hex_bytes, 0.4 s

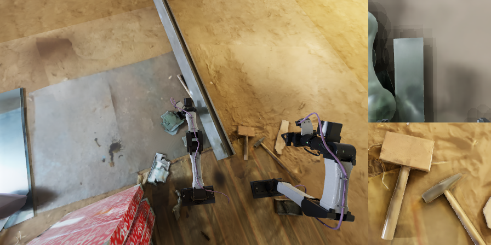R 563 786 179, -4 89 45, 100 0 10, 90. L -34 1175 445, -41 88 25, 75 16 65, 41. Camera 1204, 0 95 30, 100 0 0

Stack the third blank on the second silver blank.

8008008008008008000008048058028057E37E3FFF
